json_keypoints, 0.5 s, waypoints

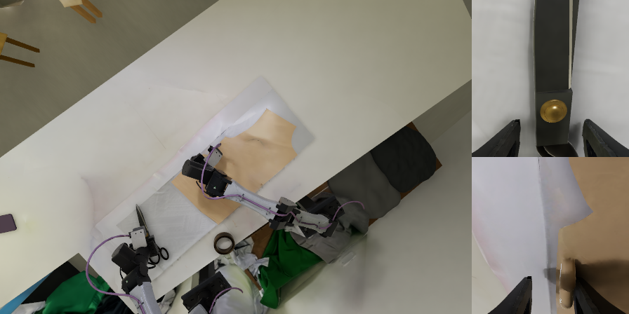R 519 -1 24, 32 20 -93, -94 -9 -34, 30. L 361 357 28, 13 -5 -99, -32 -95 0, 46. Camera 651 -161 1159, -18 1 -98, -55 -83 9
{"right": {"points": [480.6, -25.9, 135.4, 542.1, 0.8, 32.8, 495.7, -3.7, 15.9]}, "left": {"points": [345.1, 362.3, 146.9, 350.1, 325.5, 28.2, 371.0, 388.0, 27.9]}}

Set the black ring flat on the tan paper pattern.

{"right": {"points": [463.7, -70.6, 192.2, 514.8, -47.2, 83.2, 467.5, -57.8, 70.3]}, "left": {"points": [310.2, 320.9, 199.1, 310.4, 284.8, 79.9, 332.1, 347.3, 79.4]}}
